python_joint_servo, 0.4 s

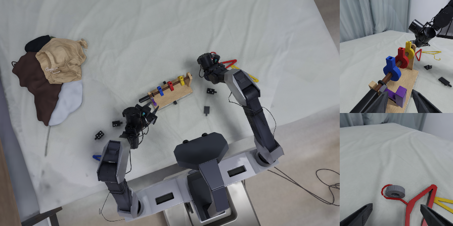R joints 13 135 -91 -3 -40 41, 530 -313 92, 52 -49 -71, -67 -75 3, 68. L joints -26 107 -44 -39 -17 23, 388 87 213, 50 -66 -57, -80 -60 0, 35. Camera 173 82 1302, 14 -5 -99, -34 -94 0
right.servo_j([0.219, 2.358, -1.592, -0.059, -0.695, 0.713])
right.gripper.move(0.068)
left.servo_j([-0.457, 1.860, -0.777, -0.685, -0.303, 0.403])
left.gripper.move(0.035)

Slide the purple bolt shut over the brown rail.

right.servo_j([0.223, 2.459, -1.668, -0.093, -0.764, 0.794])
left.servo_j([-0.444, 1.925, -0.870, -0.646, -0.318, 0.407])
left.gripper.move(0.018)
